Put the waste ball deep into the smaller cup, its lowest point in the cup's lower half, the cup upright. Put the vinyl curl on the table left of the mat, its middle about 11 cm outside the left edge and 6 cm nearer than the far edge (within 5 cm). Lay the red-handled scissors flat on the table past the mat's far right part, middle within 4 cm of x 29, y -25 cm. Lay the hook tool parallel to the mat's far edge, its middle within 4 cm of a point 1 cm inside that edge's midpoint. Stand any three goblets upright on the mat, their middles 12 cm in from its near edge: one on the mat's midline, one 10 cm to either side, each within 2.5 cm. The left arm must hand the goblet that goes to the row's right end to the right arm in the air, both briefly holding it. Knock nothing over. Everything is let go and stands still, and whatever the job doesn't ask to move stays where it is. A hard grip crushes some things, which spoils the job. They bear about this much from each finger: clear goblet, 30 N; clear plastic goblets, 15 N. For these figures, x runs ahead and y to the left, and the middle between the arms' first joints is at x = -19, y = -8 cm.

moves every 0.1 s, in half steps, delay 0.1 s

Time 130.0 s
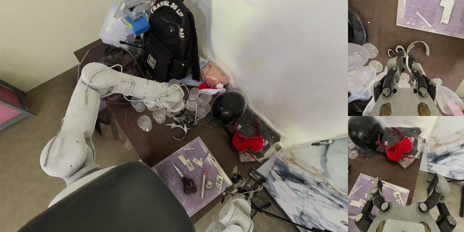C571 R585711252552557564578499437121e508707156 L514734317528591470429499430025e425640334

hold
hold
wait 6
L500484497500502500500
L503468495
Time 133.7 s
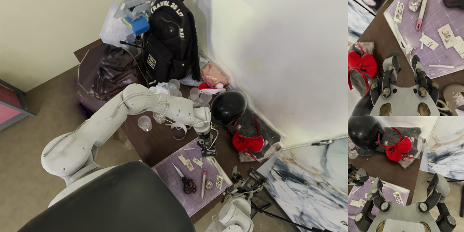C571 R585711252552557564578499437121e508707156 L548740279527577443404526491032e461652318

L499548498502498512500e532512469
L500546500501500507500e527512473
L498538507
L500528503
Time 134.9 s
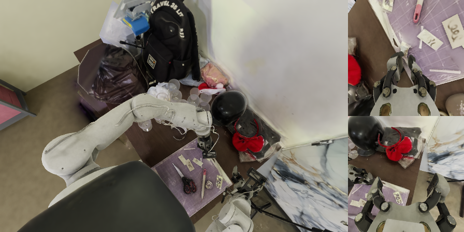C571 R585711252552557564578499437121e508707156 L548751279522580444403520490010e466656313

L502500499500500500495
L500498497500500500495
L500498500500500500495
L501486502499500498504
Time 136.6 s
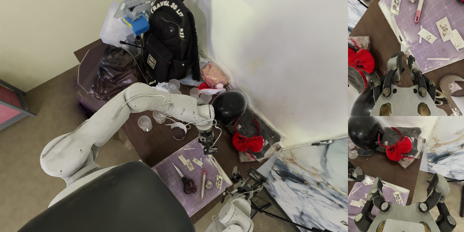C571 R585711252552557564578499437121e508707156 L546736288522584450403522494009e462642319

L481454615530506499500
L480452616530506499500e484426512
L478452617532506498500e486426508
L476452621533506499500
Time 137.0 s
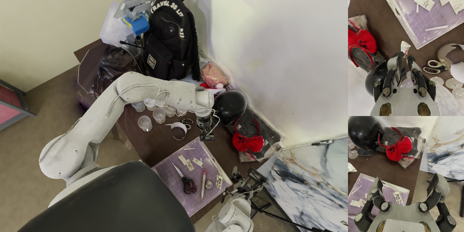C571 R585711252552557564578499437121e508707156 L543726311521592468403524504009e459630323

L476452621533506499500
L478450620533506499500
L480452619530506499500
L480452619530506499500
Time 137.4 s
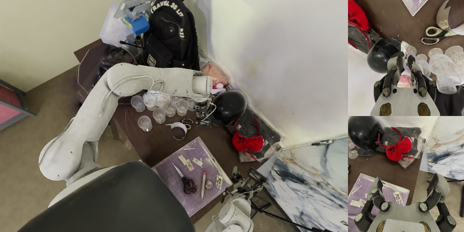C571 R585711252552557564578499437121e508707156 L539716334521597488404522514009e455620324

L478464623532506498500e492464496
L477474626532506498500e495474497
L473490624531506501500
L477502618530506499500
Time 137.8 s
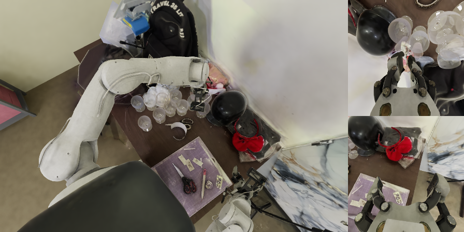C571 R585711252552557564578499437121e508707156 L535710358523597508405520524009e454616324

L477510600524504501500
L477514583518502501500
L488510546511502501500
L492506516
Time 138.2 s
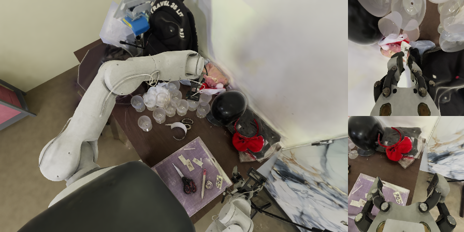C571 R585711252552557564578499437121e508707156 L533712374524595520406517529009e454618324

L497504502
L494504502
L495504504
L495502504
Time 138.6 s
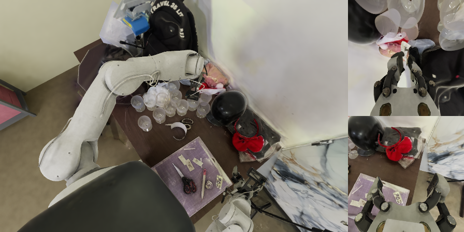C571 R585711252552557564578499437121e508707156 L533712374523595520406517529009e454618324

L497502502
hold
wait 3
L500514500
L499528498
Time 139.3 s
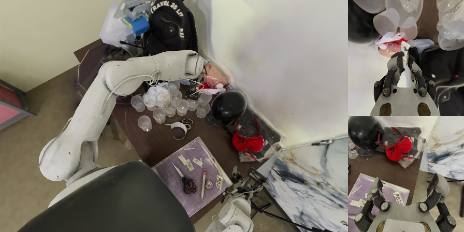C571 R585711252552557564578499437121e508707156 L532713375523595521406516529009e454619324

L499544498
L499552498
L500556497
L503556498
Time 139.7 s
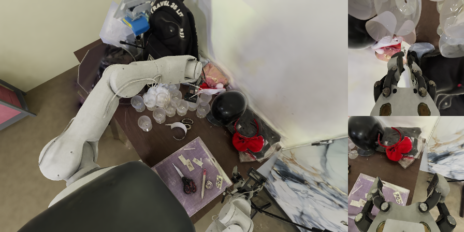C571 R585711252552557564578499437121e508707156 L531723375522595521406515530009e456625324

L505550496
L505544496
L505530496
L505520496
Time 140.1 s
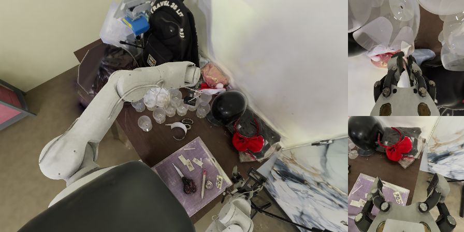C571 R585711252552557564578499437121e508707156 L531732375522595521406515530009e458631324

L507508497498498497514
L507502497498498497514
L507498497499500498510
L506496495
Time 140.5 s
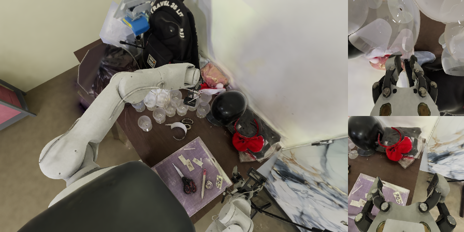C571 R585711252552557564578499437121e508707156 L531733375522595521406516529021e458632324

L505496496
L504498499
L501498502
hold
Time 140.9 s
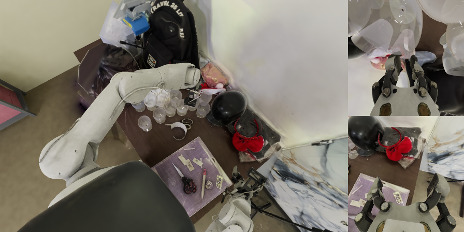C571 R585711252552557564578499437121e508707156 L532733375523595521406516529021e458632324

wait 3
R479508496496490501495 L501484502
R460516491493480501495 L500470500
R442524485488470502492 L500454503
R429530482486466501495 L500446503
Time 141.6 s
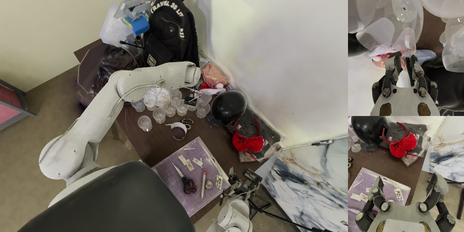C571 R578714251543560568586497449115e508705151 L532728374523595520406517529021e457628324

R421534478484462500493 L500440503
R416536478483460501495 L497442502
R418536478483460501492 L495452504
R417534479484460502495 L494460505
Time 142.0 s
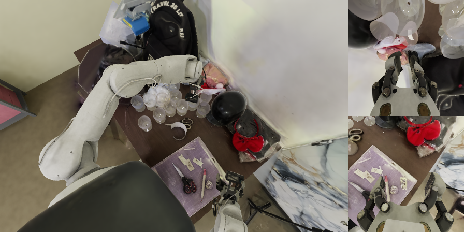C571 R561720247523568570597492476106e508701141 L533717374524595520406517529021e455622324

R417534479484460502493 L494480505
R417534479483460501495 L494494505
R414536479483458501493 L493504503
R413534480484458502495e536474471 L493504503
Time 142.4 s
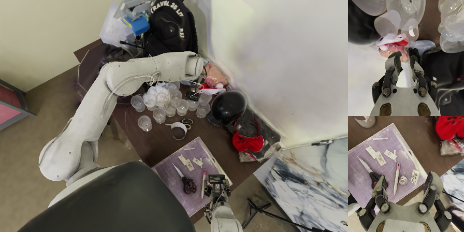C571 R544727243502576565600492506098e511697134 L533714374524595520406518529021e454619324

R415534481484460502493e542474476 L492502506
R417534479483458501495 L492504506
R418532481483460501492 L495502504
R422530483486462501495
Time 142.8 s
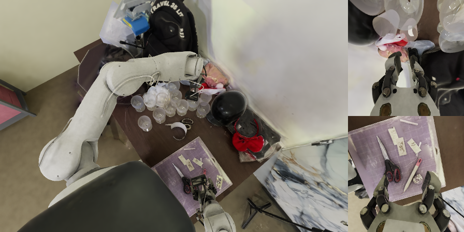C571 R525735238481584552592497539089e519693131 L532714374523595520406517529021e454619324

R433524487488468502500e545486505
R447520488490472500500e551484506
R474512493494484499500
R493504498
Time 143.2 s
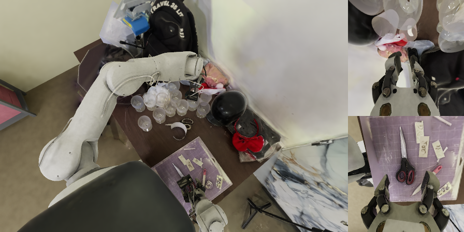C571 R516738236473586544585500552088e524692132 L532714375523595520406517529021e454619324

hold
hold
R500514500
R503526500
R499540498
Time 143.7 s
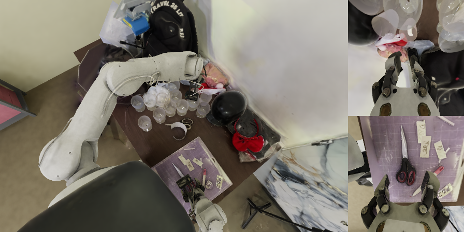C571 R517740236474586544585499552088e525692132 L532714375523595520406516529021e454619324

R499548498e503496498
R496546498e506496498
R501542494
R499528498
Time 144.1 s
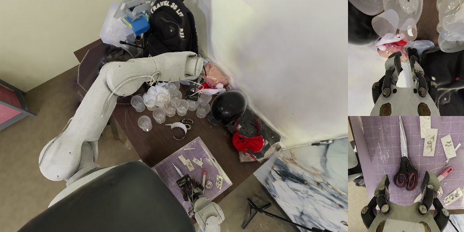C571 R517749236474586544585499552088e524691132 L532714375523595520406516529021e454619324

R496520498
R497510500500500500460
R497506500500500500460
R497502500500500500460
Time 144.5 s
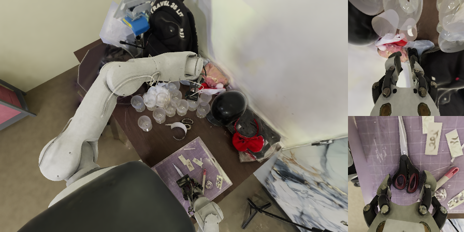C571 R517752236474586544585499552072e524692132 L532714375523595520406516529021e454619324

R497502500498500501460
R497502500498500501460
R497502500500498500460
R499490498
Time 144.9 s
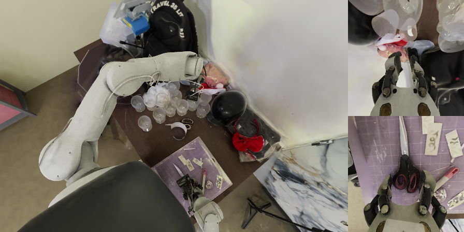C571 R516751236473586543585500553072e524692132 L532714375523595520406516529021e454619324

R499478498
R501462502
R505452503
R505456503
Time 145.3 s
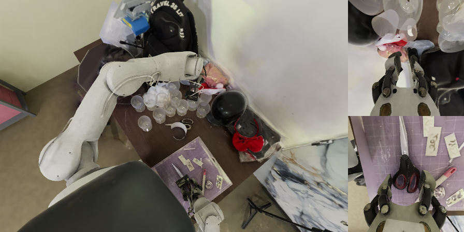C571 R516746235473586543585501553072e525691132 L532714375523595520406516529021e454619324

R505464503e524488498
R505478503e520490499
R504490502
R501496502
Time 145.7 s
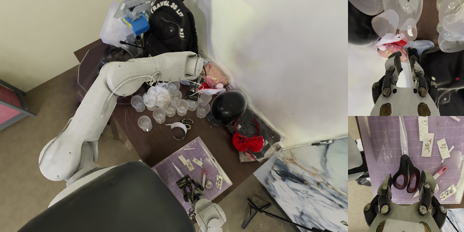C571 R516742235473586543585500553072e528690132 L532714375523595520406516529021e454619324

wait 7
R529500510
R558502518
R596502528
R613502535
